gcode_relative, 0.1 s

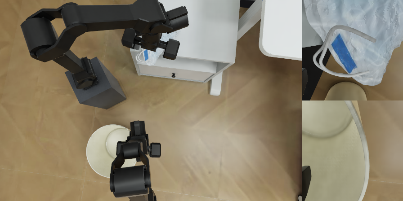R 31 -102 -158, -18 -12 -98, 86 -49 -10, 86. L 262 220 59, -2 0 -100, 72 -69 -2, 86. Camera 155 -6 749, 4 9 -100, 89 -46 -1

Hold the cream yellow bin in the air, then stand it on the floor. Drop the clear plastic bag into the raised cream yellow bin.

T1 G91 G1 X-0.9 Y-1.0 Z-4.3 A0.0 B0.1 C-0.2 S45.5
T2 G91 G1 X0.2 Y0.3 Z-3.6
